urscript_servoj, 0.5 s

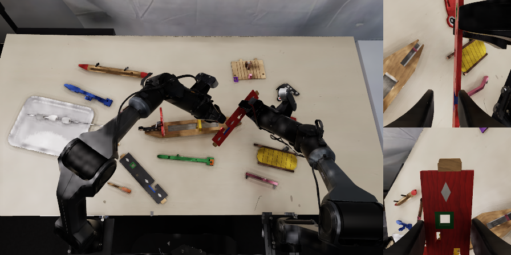R joints -2 88 -38 90 35 -41, 355 -184 156, 62 54 -57, -25 -56 -79, 43. L joints -35 119 -95 -49 57 28, 323 -96 162, -8 -70 -71, -61 -52 59, 20. Camera 7 2 933, 34 -2 -94, 0 -100 2
servoj([-0.0371, 1.5405, -0.6698, 1.5651, 0.6132, -0.7143]) # right
rq_move(143) # right
servoj([-0.6063, 2.0760, -1.6519, -0.8469, 0.9962, 0.4831]) # left
rq_move(203) # left

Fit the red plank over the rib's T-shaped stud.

rq_move(255) # right
servoj([-0.6564, 2.0906, -1.6586, -0.8640, 0.9364, 0.4720]) # left
rq_move(200) # left
